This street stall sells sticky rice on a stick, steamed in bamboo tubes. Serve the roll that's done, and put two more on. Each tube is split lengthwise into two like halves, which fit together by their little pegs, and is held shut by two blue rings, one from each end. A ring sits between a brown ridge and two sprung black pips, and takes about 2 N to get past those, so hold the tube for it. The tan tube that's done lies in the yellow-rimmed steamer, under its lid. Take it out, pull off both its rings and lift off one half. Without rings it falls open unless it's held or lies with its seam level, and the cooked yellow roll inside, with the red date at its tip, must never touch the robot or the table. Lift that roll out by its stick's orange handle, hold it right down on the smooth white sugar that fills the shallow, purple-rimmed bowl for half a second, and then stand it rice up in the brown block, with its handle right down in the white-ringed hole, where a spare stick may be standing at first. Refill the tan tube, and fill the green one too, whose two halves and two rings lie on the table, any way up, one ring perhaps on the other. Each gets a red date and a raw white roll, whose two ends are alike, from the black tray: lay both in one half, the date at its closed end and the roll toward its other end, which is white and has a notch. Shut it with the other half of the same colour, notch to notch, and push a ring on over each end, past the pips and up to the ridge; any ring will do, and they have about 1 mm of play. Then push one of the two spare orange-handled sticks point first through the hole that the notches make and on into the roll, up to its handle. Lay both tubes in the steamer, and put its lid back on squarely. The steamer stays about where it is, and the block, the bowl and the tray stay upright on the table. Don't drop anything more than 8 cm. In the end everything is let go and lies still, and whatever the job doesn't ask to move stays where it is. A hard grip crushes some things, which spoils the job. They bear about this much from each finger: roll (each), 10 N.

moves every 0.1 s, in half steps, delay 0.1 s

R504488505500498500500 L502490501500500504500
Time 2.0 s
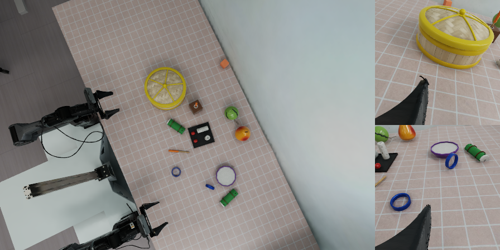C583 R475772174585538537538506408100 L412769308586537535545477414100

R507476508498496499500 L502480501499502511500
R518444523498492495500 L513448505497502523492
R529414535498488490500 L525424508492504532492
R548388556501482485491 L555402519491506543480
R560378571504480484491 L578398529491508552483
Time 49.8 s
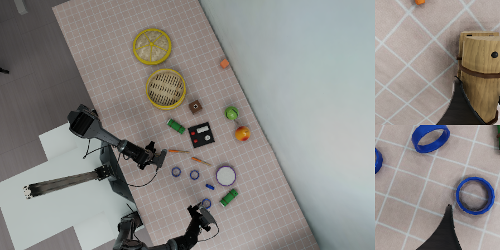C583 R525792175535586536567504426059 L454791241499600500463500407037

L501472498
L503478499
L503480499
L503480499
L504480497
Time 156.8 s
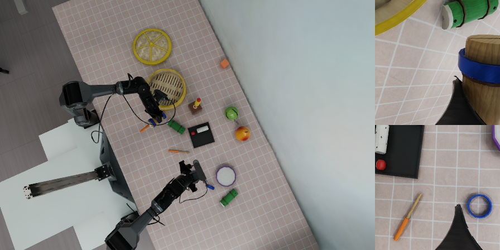C583 R516770219533593518545501411044 L464774292520586452571454447038

R575550393480480530506 L501494687540448518490
R571552393487478529506 L516498688542450515490
R567554395492478529500 L525508688541450517490
R563554395497474528500 L535514673538456513490
R559554398500472527500 L540516658536460509490
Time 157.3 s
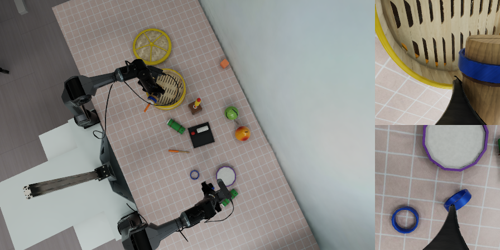C583 R540778193522597511554498416053 L463776324513597481590480461038

R548552407504470522500 L539512621528470503490
R538550418507470522500 L535508590520478497490
R515540449509476518500 L527500561513486493490
R498532477509480518500 L522494545509490491490
R480520503510486516500 L517492536509492491490
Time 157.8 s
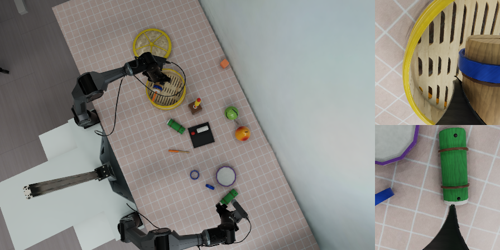C583 R554785172516598514564500423053 L467779336509599491595489469038

R473514522508490515500 L516490535508492488490
R468510526508492515500 L516492535508494488490
R467510528508494515500 L517492533508494488490
R467510528508494515500 L515492528507494490490
R467510528506494514500 L514494521506496492490
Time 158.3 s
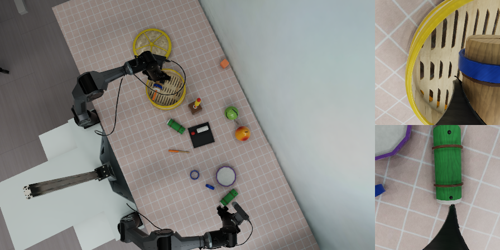C583 R554786172515598515566501425053 L467779338510599493595489471038

R473510522505494512500 L510496512503498495490
R481508515503496508500 L506498505
R488506510502498505500
R493504505
R497504501
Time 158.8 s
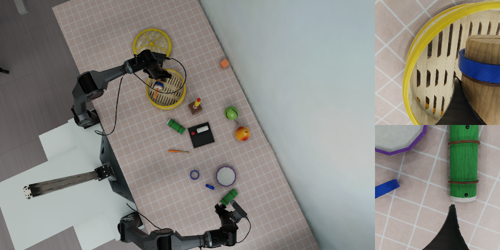C583 R551787175510598518567507426053 L468778340513599495595486472038

hold
hold
hold
R502508505501500503500 L502510501500502500504
R500516509500500504500 L501522503
R501534512500500509500 L501544503
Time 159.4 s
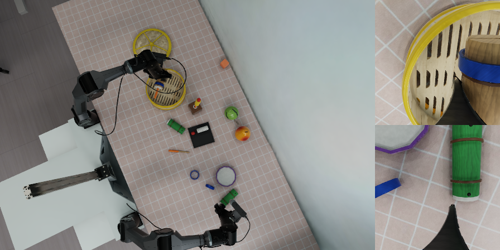C583 R550789175507598518567508426053 L469779341513599495595486472038

R502544514499500511500 L497562501501504503500
R504548513500500509500 L496568498
R507548513 L496562495498502504500
R509538509 L496544494
R510528507 L496528494
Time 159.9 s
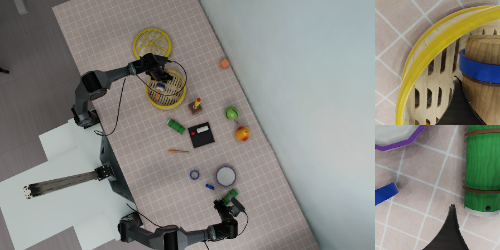C583 R549799178499598518567514427053 L469790342513599496595487472038

R511518505 L496516494
R509514505 L495510493
R508508502 L495508493
R508504502 L493508492
R508506502 L496506495497502501514
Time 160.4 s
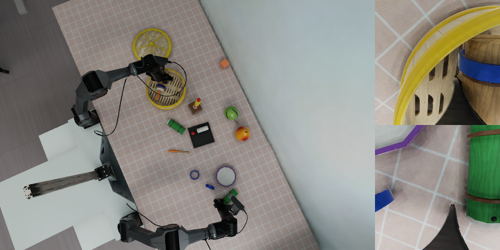C583 R550801178500598518567513427053 L469791342512599496595487472038

R508506502 L497504496497502501508
R508506502
R504504502
R502504501
R500504500
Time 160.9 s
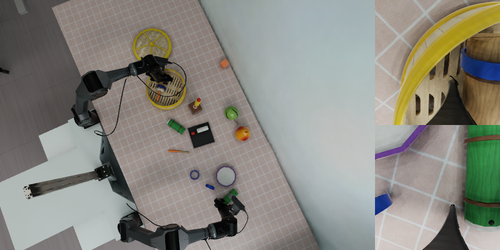C583 R551801178502598518567512427053 L469791341512599495595487471046

hold
R500504500500498500494 L496490498
R498504499500498500494 L496480500
R498502499500500500488 L490452502
R496502500499500502488 L488422505502498501500
R494502499501498503488 L489414508
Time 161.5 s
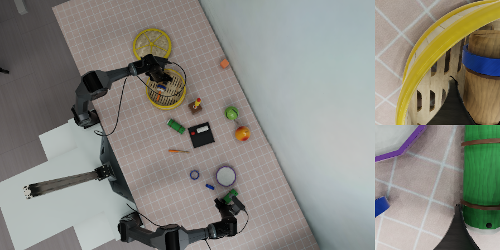C583 R551801178503598518567511427038 L468788341511599494595487471046

R493502501500498504488 L489422508
R496502500499498502494 L492450507
R496500500499500502494 L493470505
R496488500499500502494 L495482506
R495476497499500502504 L496484507
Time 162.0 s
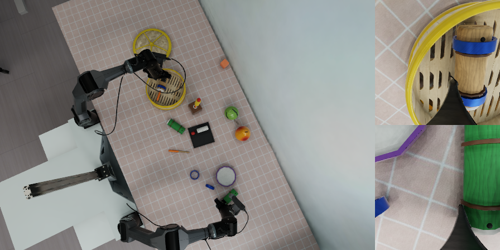C583 R551801178503598518567511427037 L468780341512599494594487470046

R495462497 L496484507
R495450497 L496484507
R501454498 L497486505
R511458497499502493500 L498490504
R515462497498502490500 L499496502
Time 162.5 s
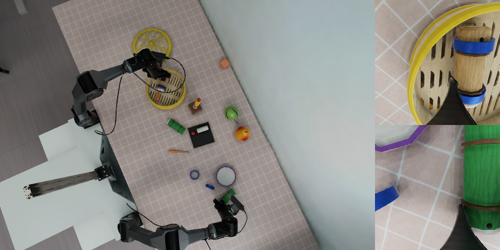C583 R548800178498598518567515427037 L467778341512599495595487471046

R517462498498502490500
R517462498498502490500
R517462498498500490500
R513468496500500491500
R509480496
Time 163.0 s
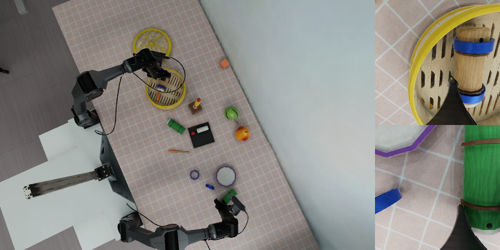C583 R550797179500598518567513427037 L467778341512599495595487471046

R504492497
hold
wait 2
R499490502 L503498495505506496500
R496480507504502497500 L505498489510514494500
R485458521509506496500 L505494478520528488500
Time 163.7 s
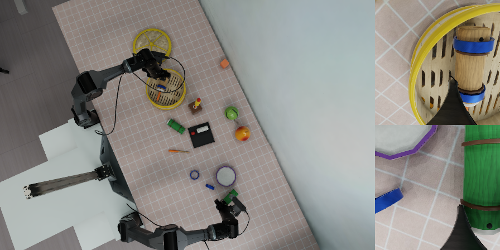C583 R550794179502598518567512427037 L467777341513599496595487470046

R471442535513508496500 L509492469529542483500
R446438562524514501500 L511486456539558477500
R428436584533516506500 L512482450545568474500
R411434603539518511500 L514476442551574470500
R400432611543520513500 L514472438554578469500
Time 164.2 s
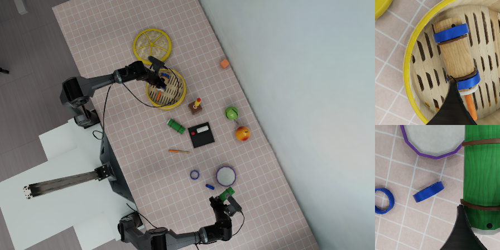C583 R539780189503595531561523424037 L467773333529595513575486435046

R392430613544522516500 L514470433555578467500
R389430611545522518500 L511468429556578466500
R384430607544522523500 L510466424554578465500
R381432605545520526500 L510462420555578463500
R376432601544520527500 L507460412555578463505
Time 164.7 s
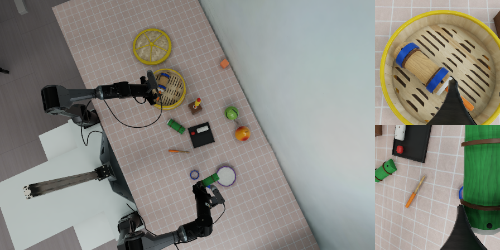C583 R517766209498584554547549426037 L467767320557579522534502406046

R375434598544518529500 L503458407554578460505
R372436592543516535500 L498458400555576459500
R369438588541514539500 L493456395554574456500
R367440584540512545500 L486456387552572452500
R363442583538510549500 L479456383552572450500
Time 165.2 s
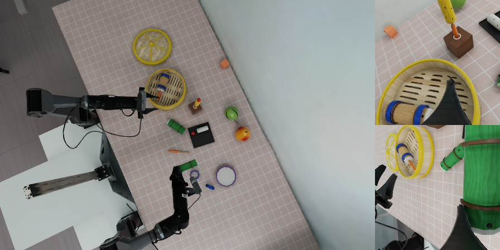C583 R489752228487564576526576440037 L466758301584553510488536407050

R360446576535506554500 L471454377552572448500
R360450572532504559500 L464454373548572446500
R370460561524500562500 L452454370544570444500
R380468553517500563500 L442454367542570441500
R413480538510500550500 L435458377535564441500
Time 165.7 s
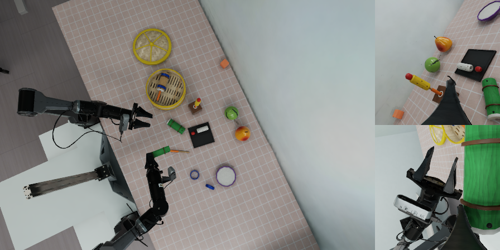C583 R459741243469538587494590458037 L459750278595522478469572438050

R443490527506502537500 L433462385528558445500
R475496514503502520500 L444470413519544458500
R494500508502504510500 L457478440511530470500
R500502504500504504500 L473492466504516484500
R503504504 L485498481501510494500
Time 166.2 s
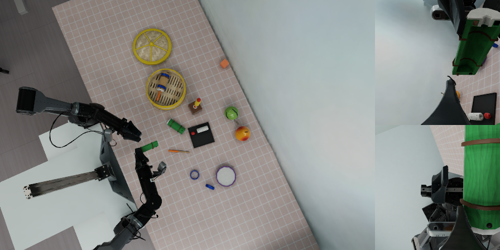C583 R448739247462529588478589461037 L449743260587500450478590462050

R503506504 L491502491
R503506504 L494504495
R501504503 L494502495
L496500495
L496502498
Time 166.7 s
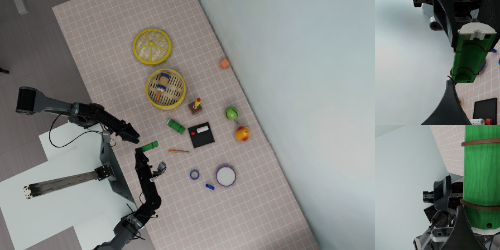C583 R448739247463529588476589461037 L447743258585499447478591464050

hold
hold
hold
hold
hold
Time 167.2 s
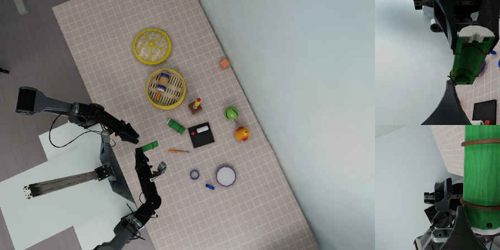C583 R448739248463529588476589461037 L447743258585499447478590463050

L510500498
L518500496499496502500
L532498485
L547492475502498501500
L552494473
L549496474
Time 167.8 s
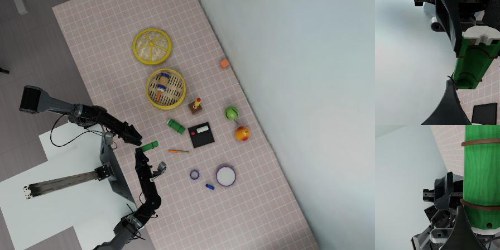C583 R448739248463529588476589461037 L453743255585499448477589461050

L541498476
L535498480
L526500484
L519500489
L513500493
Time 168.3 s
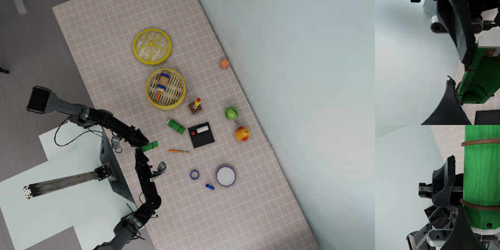C583 R448739248463529588476589461037 L458743252585499448477589461050

L509498496
L507498495
L507498495
L505498496503502499494
L503500499502502501494
